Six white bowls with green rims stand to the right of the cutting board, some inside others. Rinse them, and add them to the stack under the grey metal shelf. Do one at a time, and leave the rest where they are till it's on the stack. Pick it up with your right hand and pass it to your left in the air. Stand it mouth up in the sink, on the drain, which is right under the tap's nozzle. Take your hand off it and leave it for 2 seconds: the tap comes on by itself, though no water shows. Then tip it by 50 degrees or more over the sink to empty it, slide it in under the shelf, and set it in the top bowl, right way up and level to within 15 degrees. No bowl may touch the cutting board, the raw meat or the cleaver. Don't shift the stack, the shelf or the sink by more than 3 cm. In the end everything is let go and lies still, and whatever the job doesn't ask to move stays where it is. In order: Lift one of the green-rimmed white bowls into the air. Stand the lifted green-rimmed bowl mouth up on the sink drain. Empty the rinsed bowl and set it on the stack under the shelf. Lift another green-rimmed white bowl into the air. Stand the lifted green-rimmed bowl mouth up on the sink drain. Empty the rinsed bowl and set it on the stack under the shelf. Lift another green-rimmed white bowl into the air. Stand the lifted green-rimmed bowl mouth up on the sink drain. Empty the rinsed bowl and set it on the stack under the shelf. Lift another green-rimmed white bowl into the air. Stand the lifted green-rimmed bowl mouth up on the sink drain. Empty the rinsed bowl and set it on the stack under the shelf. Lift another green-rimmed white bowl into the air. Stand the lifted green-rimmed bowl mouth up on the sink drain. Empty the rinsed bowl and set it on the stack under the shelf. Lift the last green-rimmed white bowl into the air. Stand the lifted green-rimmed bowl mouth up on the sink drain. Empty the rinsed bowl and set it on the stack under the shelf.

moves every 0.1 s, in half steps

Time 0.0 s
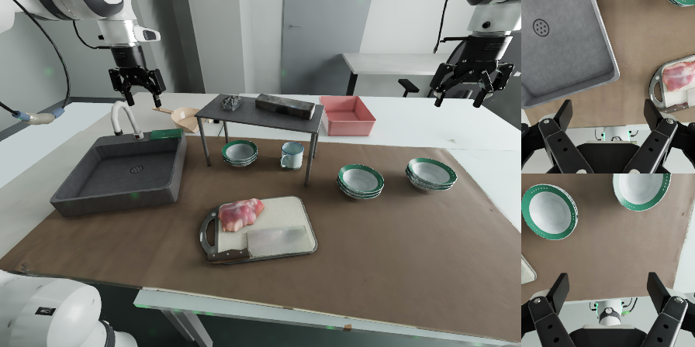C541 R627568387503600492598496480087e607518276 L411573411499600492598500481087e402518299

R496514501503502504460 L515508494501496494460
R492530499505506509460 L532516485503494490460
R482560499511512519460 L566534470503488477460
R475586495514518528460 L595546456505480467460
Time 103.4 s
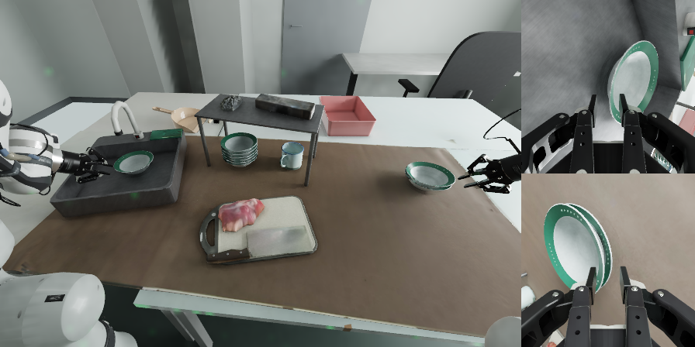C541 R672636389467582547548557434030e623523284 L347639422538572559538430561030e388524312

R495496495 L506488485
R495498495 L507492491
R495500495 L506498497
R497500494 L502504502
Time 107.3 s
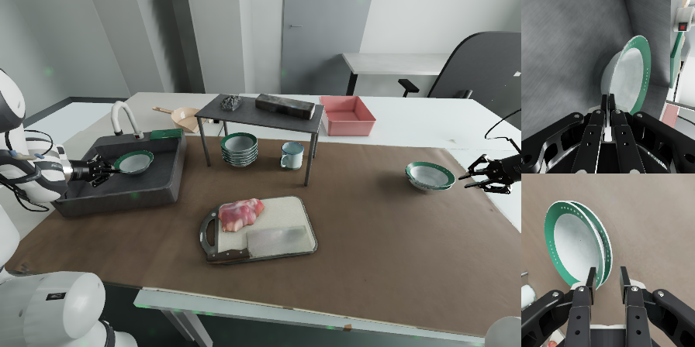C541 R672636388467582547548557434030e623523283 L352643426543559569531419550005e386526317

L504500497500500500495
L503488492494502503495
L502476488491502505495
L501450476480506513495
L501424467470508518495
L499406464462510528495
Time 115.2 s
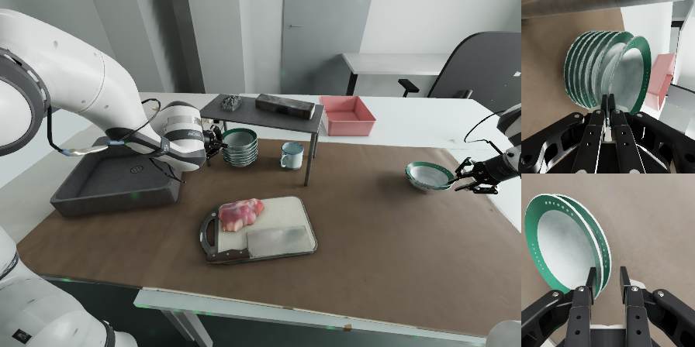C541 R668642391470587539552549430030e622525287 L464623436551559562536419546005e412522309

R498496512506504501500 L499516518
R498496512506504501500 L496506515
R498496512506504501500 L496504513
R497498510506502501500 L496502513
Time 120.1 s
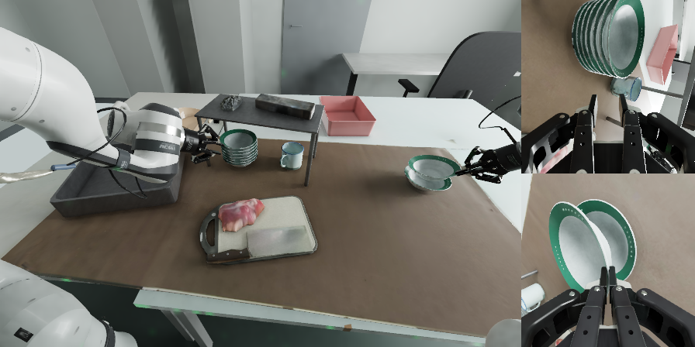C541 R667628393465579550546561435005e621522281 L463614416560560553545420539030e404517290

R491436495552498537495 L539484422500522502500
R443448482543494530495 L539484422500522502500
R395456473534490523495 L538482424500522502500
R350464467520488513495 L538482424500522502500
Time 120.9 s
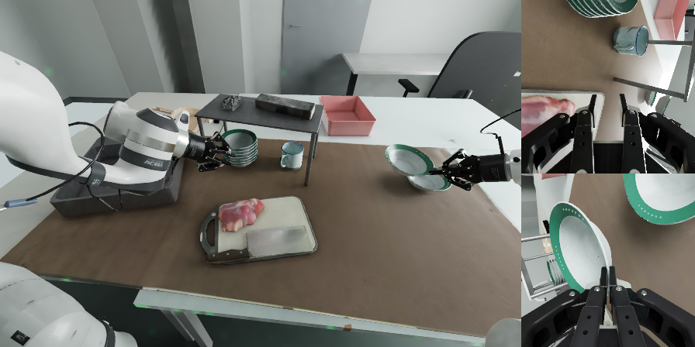C541 R632620385445558560537581455005e611516265 L475612396569562536555422529030e400516278

R329476452505490495495 L535482430500520500500
R332476453506490497495 L531482437500518502500
R334476455504490497495 L528484441502518502500
R334476457504490497495 L525484450502516502500
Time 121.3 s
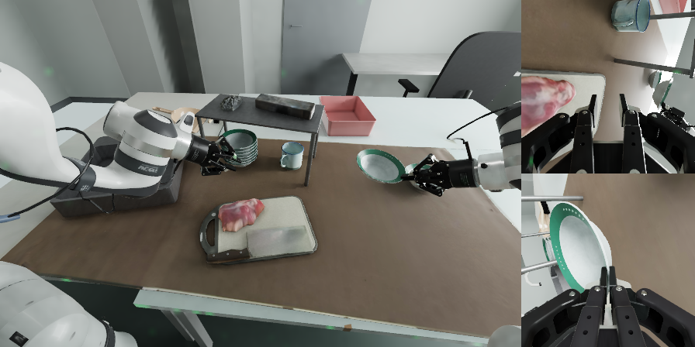C541 R606619378441558556541582459005e603515253 L480611387572563528558422524030e398516273

R335474459504490497495 L524484454502514500500
R333472461502492500495 L521484461502510500500
R333472461502492500495 L517484465502510500500
R332470469502492500495 L514486472502508500500
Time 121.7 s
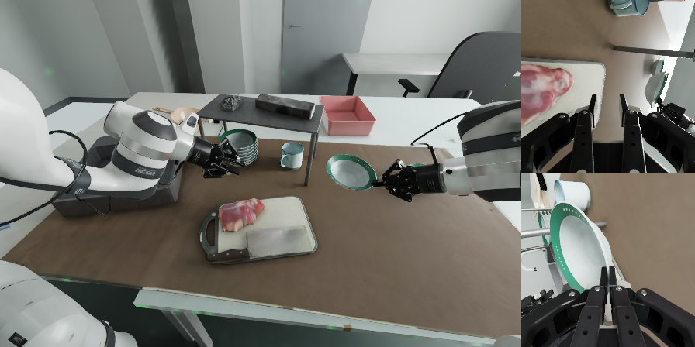C541 R580619372438558552544581462005e598515243 L483610382574563523560423520030e397517271

R331470478502492500495 L513486476502506500500
R329470494502492502495 L508488483
R325470509502490502495 L506488487
R326472529502490502495 L503488492
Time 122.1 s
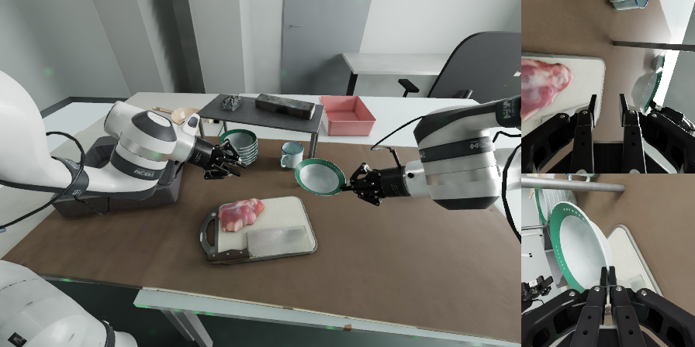C541 R555617367435559549548581466005e596516239 L484610380574564522561423519030e397517270

R323470551501490504495 L503488493
R333476564499492504495 L503488493
R343486573497492505495 L503488493
R373494571497496505495 L501490496
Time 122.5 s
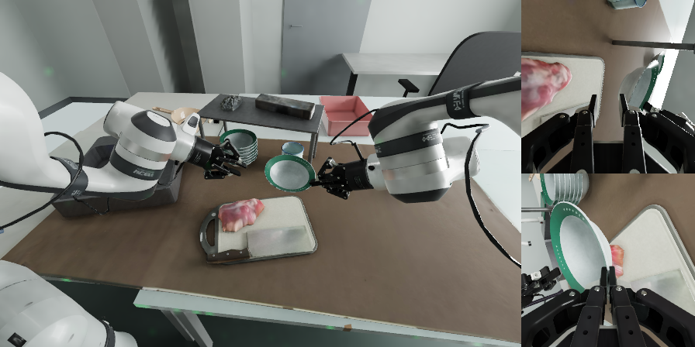C541 R533614370433559546551581470005e595515246 L484609380574563522560423519030e397517270

R396496565497498507495 L499492496
R431494552497500507495 L500496498
R453490541499500506495
R470486531
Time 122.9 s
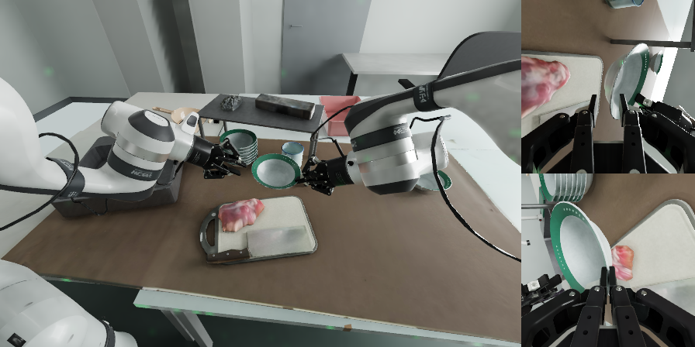C541 R525616374432559544550581469005e594515255 L484608379575563522560422518030e396517268

R475484526 L501504504
R477482523 L501504504
R477482523 L501502504
R479486521 L501502504
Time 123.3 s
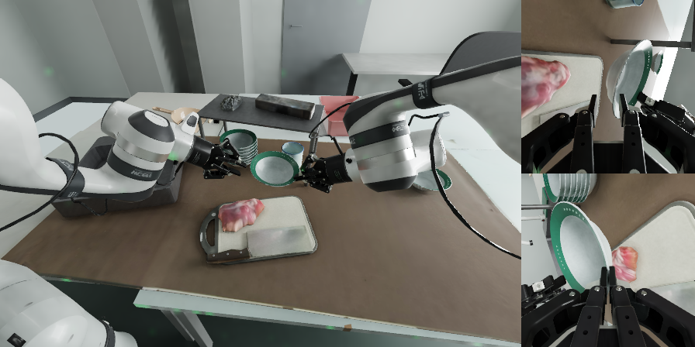C541 R523614376432558544550581469005e594515256 L484608379574563522560422518030e396517268

R484496514 L501502504
R491502507 L501502504
R496504503 L501502504
L501502504
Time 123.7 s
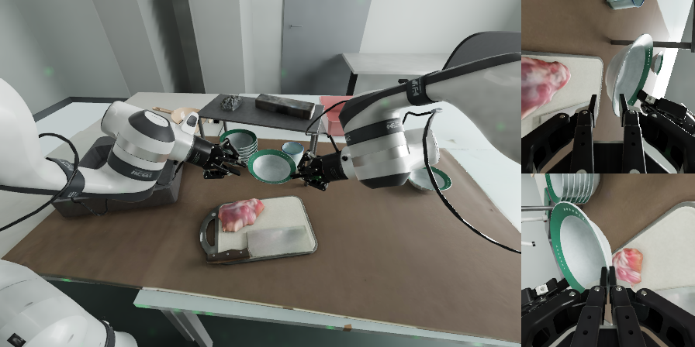C541 R522614378431558544549582469005e594515258 L484608379574563523560422518030e396517268

L503502504
R502496498 L502502502
R502496498 L502502502
R502496498 L502502502
R502496498 L501502504
R502498498 L501502504
R502498498 L501502504
R502498498
R502498498
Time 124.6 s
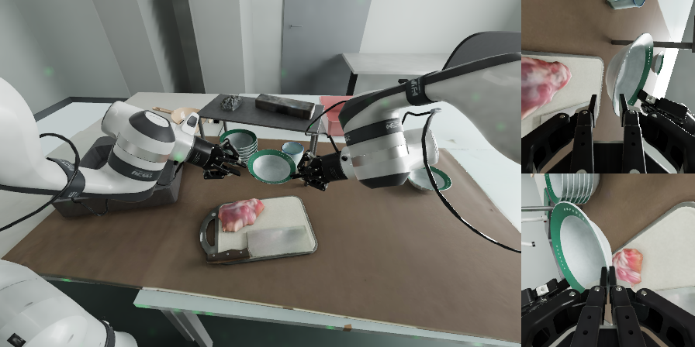C541 R522614378431558544548582469005e594515259 L484609379574563523560423519030e396517268

R502498498
R501498496
R501498496 L503498504
R502498498
R504498497
R504498497
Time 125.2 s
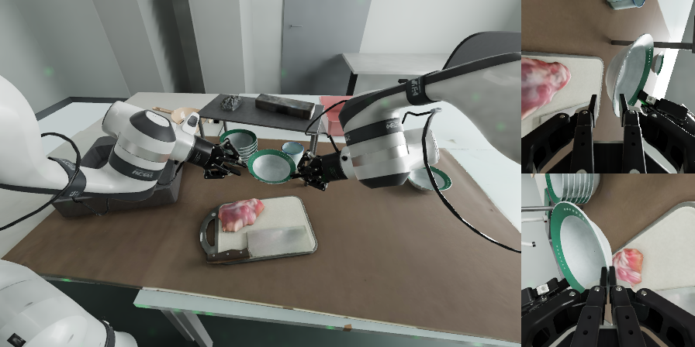C541 R521614378431558545548582469005e594515258 L484608380574563522560423519030e396517269

R504498497
R503500495
R503502495
R503504495
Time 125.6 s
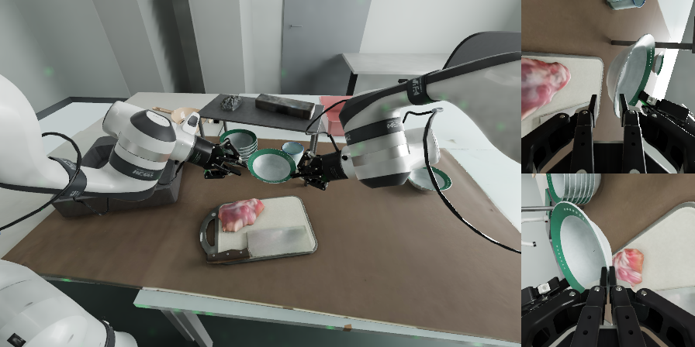C541 R522613378432558545548582469005e594515258 L485609380574563522560423519030e396517269

R501504496
hold
hold
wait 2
L500496500505500503500
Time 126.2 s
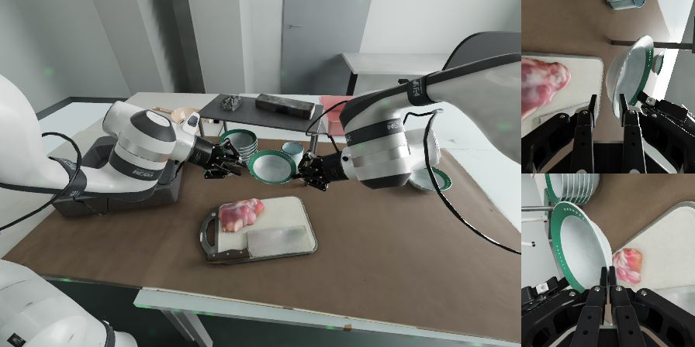C541 R522614377432558545549582469005e594515258 L484608380574563523560423519030e397517269

L502494500509500507500
L508492499516500514500
L516490498523502519500
L526502500519504518500
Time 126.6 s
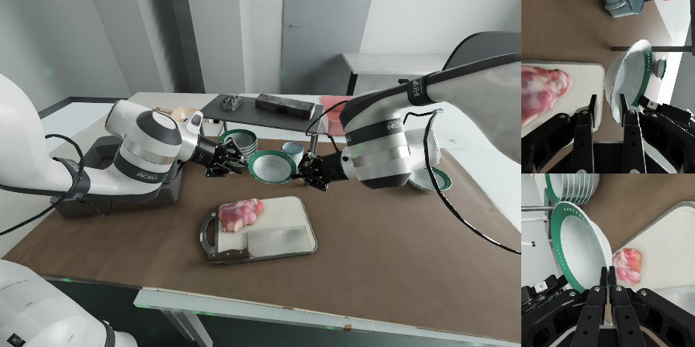C541 R522614377432558545549582469005e594515258 L486608381570565528564425514030e397517269

L533516503514504512500
L527524506507504507500
L522528511503502506500
L516522512
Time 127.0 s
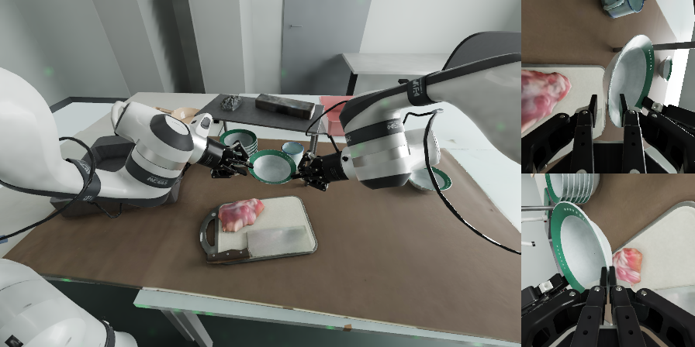C541 R522614377432558545549582469005e594515258 L489610381568567530568427511030e399517271

L511512508
L509504505
L506500501
L504498499504502499470
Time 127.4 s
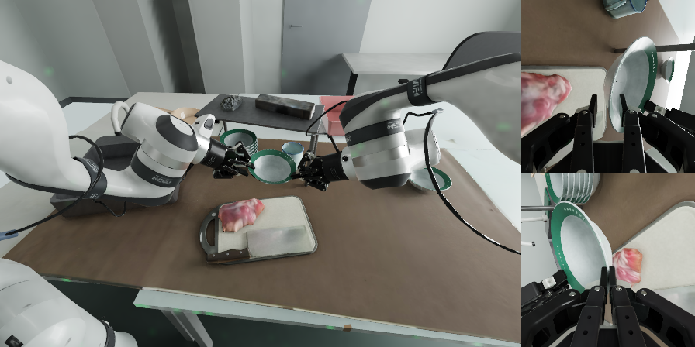C541 R522614377432558545549582469005e594515258 L490612382567568530568428512029e400516273

L504498499504502499470
L502498500502502500472
L502498500502502500487
L502498500500502500494
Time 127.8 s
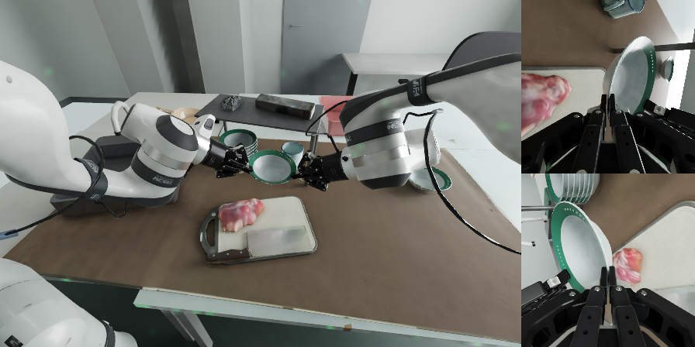C541 R522614377432558545549582469005e594515258 L490611382567567530568427511006e400516273

L502498500500502500494
R500498500500500500525 L502498500500502500494
R500498500500500500525
R500498500500500500525
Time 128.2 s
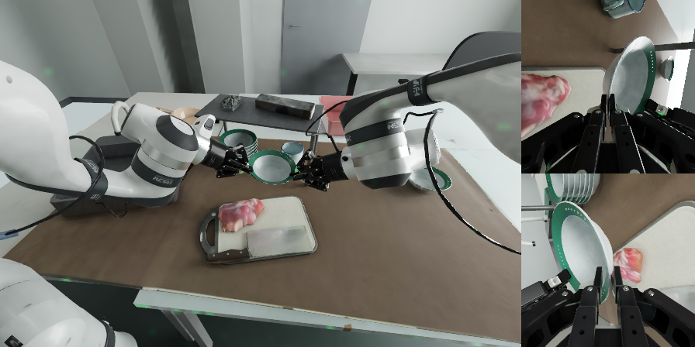C541 R522613377431558545549582469022e594515258 L491611382567567530568427510006e400516273

R500500502500500500513
R511494494 L482500505500498498494
R522488487 L465502509498494498494
R532480481 L424504521497488496494
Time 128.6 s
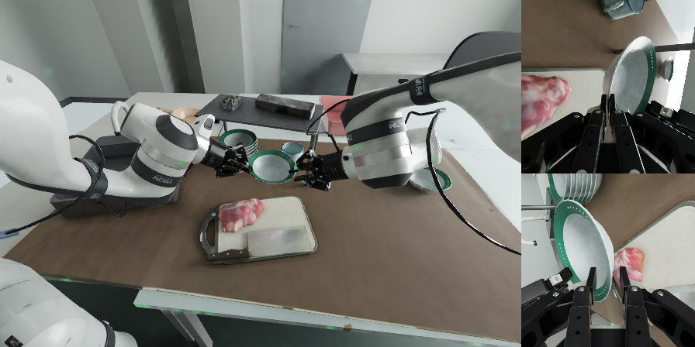C541 R522612377431557545548582470030e594515256 L489612383567567531568427511006e400516273

R543474476 L387508530497484494494
R554482480 L348508536497478494494
R563494485496504499500 L325504535497476492494
R590510491495506497500 L314498530497474490494
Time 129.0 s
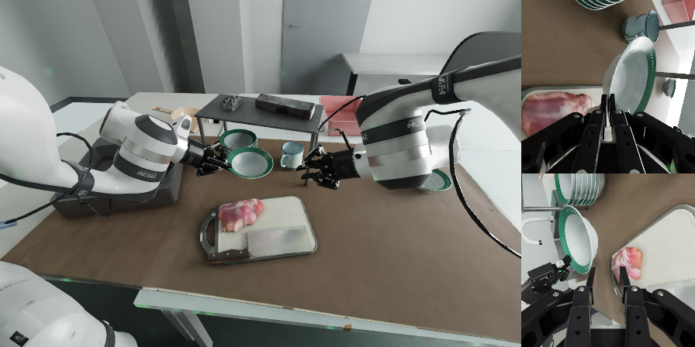C541 R528609375431556546547583471030e595515250 L470615392564567537565427520006e398516273

R615520496493508497500 L312496525497476490494
R645526500493510497500 L313496523497476490494
R668528500493510497500 L315500520497478492494
R680530501495510497500 L319502522497478492494
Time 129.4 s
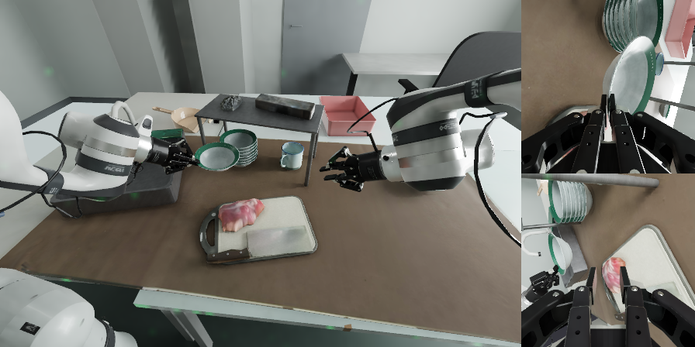C541 R548611376434557549545582466029e597515246 L442616400561565545559425529006e395517270

R684530498497510496500 L321504521497478492494
R684530498497510496500 L323504523495476493494
R681530496497510496500 L324508527495476493494
R680532499497508494500 L325510535495478493494
